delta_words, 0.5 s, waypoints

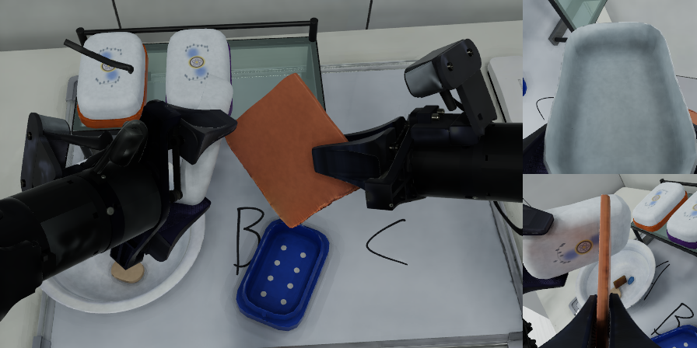R 55 434 284, -84 43 33, 52 47 72, 5. L -53 432 275, 59 48 64, 30 -87 38, 77. Camera 729, -1 85 52, 100 1 0

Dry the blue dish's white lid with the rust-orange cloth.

R right 1 down 5 away 15 cw 1 close 5 L right 0 close 11
